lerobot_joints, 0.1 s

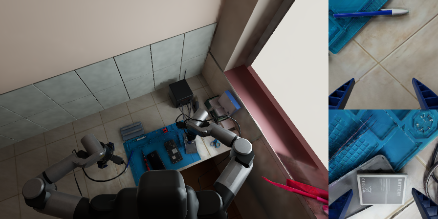R joints -73 -61 72 -91 97 -77 75, 397 -233 29, 0 0 -100, 89 -46 0, 89. L joints -43 89 -39 -130 -95 -84 -31, 275 287 100, 0 0 -100, -92 38 0, 87. Camera 75 -42 1254, 39 -1 -92, -5 -100 -1
{"right_j1.pos": -73.0, "right_j2.pos": -61.1, "right_j3.pos": 72.2, "right_j4.pos": -91.4, "right_j5.pos": 96.6, "right_j6.pos": -77.1, "right_j7.pos": 75.1, "right_grip.pos": 87, "left_j1.pos": -42.7, "left_j2.pos": 88.6, "left_j3.pos": -39.2, "left_j4.pos": -129.6, "left_j5.pos": -94.7, "left_j6.pos": -83.6, "left_j7.pos": -30.9, "left_grip.pos": 85}

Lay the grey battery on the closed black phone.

{"right_j1.pos": -72.6, "right_j2.pos": -60.5, "right_j3.pos": 72.6, "right_j4.pos": -90.8, "right_j5.pos": 97.1, "right_j6.pos": -76.5, "right_j7.pos": 75.1, "right_grip.pos": 86, "left_j1.pos": -42.7, "left_j2.pos": 88.6, "left_j3.pos": -39.2, "left_j4.pos": -129.6, "left_j5.pos": -94.7, "left_j6.pos": -83.6, "left_j7.pos": -30.9, "left_grip.pos": 84}
